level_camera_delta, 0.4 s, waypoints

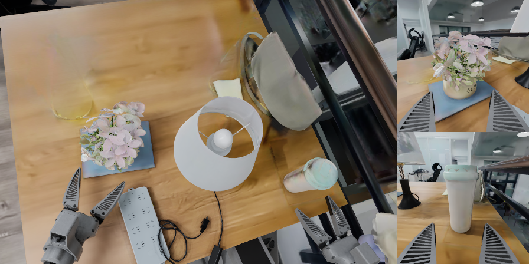R 485 810 72, -32 30 90, 94 0 34, 106. L -166 798 140, 25 33 91, 96 0 -27, 120. Camera 878, 13 93 35, 99 -14 0

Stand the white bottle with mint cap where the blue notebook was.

R503498495500500499502 L500500500500500500500
